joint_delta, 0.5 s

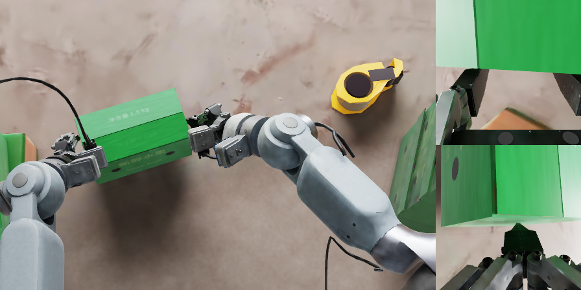R joints -45 77 1 66 -49 3 -33, 587 -28 114, 57 46 -68, 77 -1 64, 0. L joints 41 -67 -5 -69 49 5 53, 586 199 115, 44 -23 -87, -89 1 -46, 60. Camera 114 63 1441, 29 -10 -95, -32 -95 0

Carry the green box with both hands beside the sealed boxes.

R578538437388555546559501 L436486502604482421481501
